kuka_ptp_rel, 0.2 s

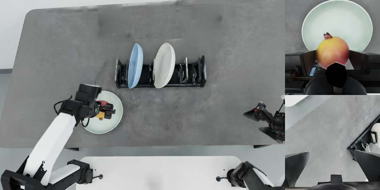R joints -37 68 63 -88 -33 -5, 183 -323 174, 28 47 -84, 45 70 55, 87. L joints -15 73 50 -48 -2 -4, 262 245 81, 31 -5 -95, 17 99 0, 71. Camera -1 0 916, 36 8 -93, 2 -100 -7

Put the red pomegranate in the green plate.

R: GRIP(88.0)
L: PTP_REL {A1 2.22, A2 0.51, A3 -4.51, A4 5.04, A5 0.47, A6 1.81}
L: GRIP(60.6)
